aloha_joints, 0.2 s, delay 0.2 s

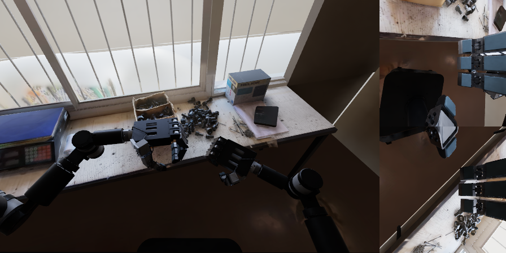R joints 96 -80 -76 -87 -89 -54 73, 474 -128 88, 28 -5 -96, -91 -34 -25, 37, tips -111 -64 131, -105 -107 131, -81 -126 132, -59 -146 125. L joints -102 -55 -78 95 -110 -52 -111, 410 73 223, -19 -6 -98, 71 -69 -9, 36, tips -112 67 130, -103 106 130, -80 126 130, -57 145 123. Torso joints 11. Base. Camera 40 1 779, 71 0 -71, 0 -100 0
[-1.774, -0.952, -1.363, 1.664, -1.921, -0.915, -1.942, 0.31, -0.112, 0.067, 0.130, -0.103, 0.106, 0.130, -0.080, 0.126, 0.130, -0.057, 0.145, 0.123, 1.678, -1.395, -1.330, -1.523, -1.560, -0.940, 1.277, 0.33, -0.111, -0.064, 0.131, -0.105, -0.107, 0.131, -0.081, -0.126, 0.132, -0.059, -0.146, 0.125, 0.011, 0.000, 0.000, 0.000]

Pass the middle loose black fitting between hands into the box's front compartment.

[-1.774, -0.952, -1.363, 1.664, -1.920, -0.916, -1.942, 0.30, -0.111, 0.067, 0.130, -0.103, 0.106, 0.130, -0.080, 0.126, 0.130, -0.057, 0.145, 0.123, 1.678, -1.395, -1.330, -1.523, -1.560, -0.940, 1.277, 0.32, -0.111, -0.064, 0.132, -0.106, -0.108, 0.131, -0.081, -0.126, 0.132, -0.059, -0.146, 0.125, 0.011, 0.017, 0.010, -0.014]
